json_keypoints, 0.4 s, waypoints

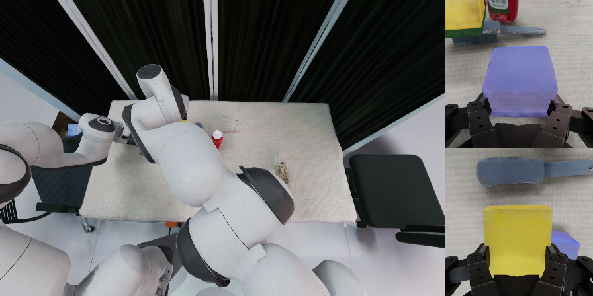R 564 219 115, -1 0 -100, -100 -9 1, 56. L 498 284 23, -5 -84 -55, -100 6 0, 58. Camera 189 -12 856, 36 1 -93, 7 -100 1
{"right": {"points": [565.4, 218.9, 234.9, 602.0, 222.2, 114.5, 526.6, 215.6, 115.2]}, "left": {"points": [504.4, 384.7, 88.4, 459.1, 286.7, 23.1, 537.0, 281.9, 22.9]}}

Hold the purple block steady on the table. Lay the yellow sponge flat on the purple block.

{"right": {"points": [518.2, 240.9, 234.9, 535.5, 240.4, 114.8, 499.7, 240.9, 115.0]}, "left": {"points": [504.9, 383.8, 88.0, 479.2, 284.6, 22.7, 517.9, 282.2, 22.6]}}
